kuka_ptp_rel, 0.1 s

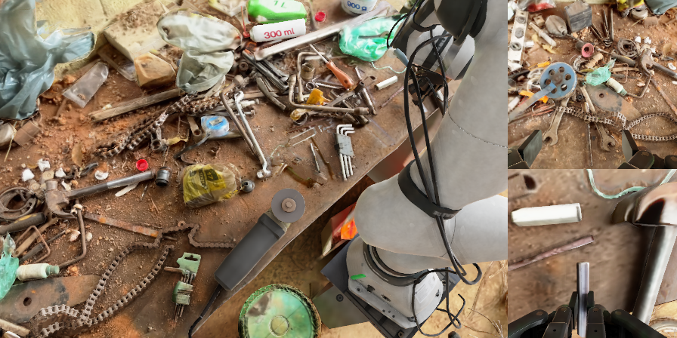R joints -49 24 -13 -136 15 158 -56, 214 -769 27, 0 1 -100, -34 -94 -1, 14. L joints 9 -63 5 -164 -2 127 10, 345 384 396, 46 0 -89, 4 -100 2, 89. Camera 69 9 970, 30 -28 -91, -68 -73 0

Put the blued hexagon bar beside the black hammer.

R: PTP_REL {A1 -0.08, A2 0.16, A3 0.10, A4 0.06, A5 0.04, A6 0.10, A7 -0.02}
R: GRIP(0.3)
L: GRIP(88.9)
